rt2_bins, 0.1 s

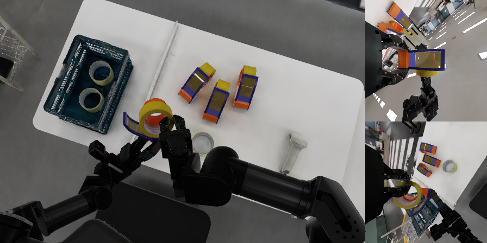R 405 -3 323, 54 28 -79, -45 90 2, 14. L 368 30 209, 68 -56 47, -70 -32 64, 60. Camera 235 -78 1293, 18 4 -98, 30 -96 1

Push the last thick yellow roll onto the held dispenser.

0 130 128 126 128 124 126 255 128 128 128 128 128 128 206
